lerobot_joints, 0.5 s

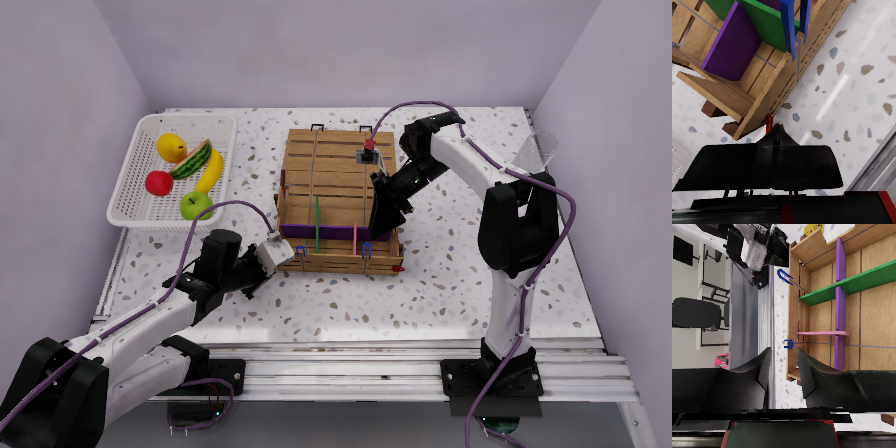R joints 20 120 100 -86 -62 -58, 270 -62 157, -41 79 -45, 74 0 -67, 41. L joints -23 60 17 -3 19 30, 220 167 32, 48 -56 -68, -83 -53 -15, 0. Camera -118 14 850, 50 0 -87, 0 -100 0
{"right_j1.pos": 19.6, "right_j2.pos": 119.6, "right_j3.pos": 100.4, "right_j4.pos": -86.3, "right_j5.pos": -62.3, "right_j6.pos": -58.3, "right_grip.pos": 47, "left_j1.pos": -23.0, "left_j2.pos": 60.4, "left_j3.pos": 17.3, "left_j4.pos": -2.8, "left_j5.pos": 19.0, "left_j6.pos": 30.0, "left_grip.pos": 0}

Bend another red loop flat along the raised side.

{"right_j1.pos": 19.6, "right_j2.pos": 119.6, "right_j3.pos": 100.4, "right_j4.pos": -86.3, "right_j5.pos": -62.3, "right_j6.pos": -58.3, "right_grip.pos": 49, "left_j1.pos": -13.8, "left_j2.pos": 72.4, "left_j3.pos": 27.8, "left_j4.pos": -14.9, "left_j5.pos": 42.0, "left_j6.pos": 61.1, "left_grip.pos": 0}
